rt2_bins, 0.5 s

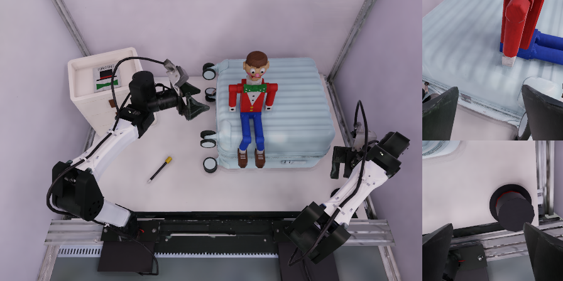R 152 -439 171, 48 -11 -87, -15 -99 4, 84. L 358 39 325, 40 -91 -11, -92 -40 2, 74. Camera -198 -24 971, 52 4 -85, 1 -100 -4

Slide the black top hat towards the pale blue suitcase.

0 83 98 73 134 87 94 0 105 189 67 178 154 173 150
